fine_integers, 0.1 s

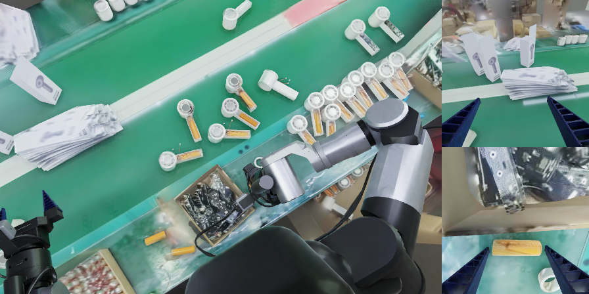R 226 -196 21, 5 15 -99, 99 14 7, 85. L 495 379 240, 96 -6 -28, -8 -99 -6, 103. Camera 173 -26 1023, 23 -14 -96, -52 -86 0
22604,-19583,2141,-20069,-23292,-2240,8544,49463,37892,23973,25032,-1570,18840,10340

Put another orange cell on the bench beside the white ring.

22434,-18981,4731,-20236,-23080,-2170,8622,49472,37894,23967,25042,-1567,18850,10340
